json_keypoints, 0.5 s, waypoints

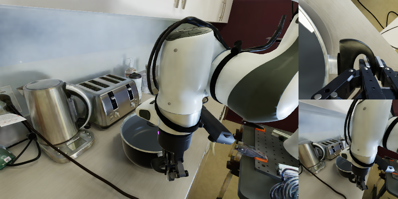R 373 384 100, 0 0 -100, -69 72 0, 13. Camera 293 627 450, 46 -76 -46, -84 -53 3
{"arm": {"points": [373.6, 384.1, 219.6, 384.8, 372.2, 99.6, 362.1, 395.9, 99.6]}}

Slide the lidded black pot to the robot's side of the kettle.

{"arm": {"points": [378.1, 403.9, 220.5, 385.7, 396.3, 100.6, 372.0, 410.8, 100.4]}}
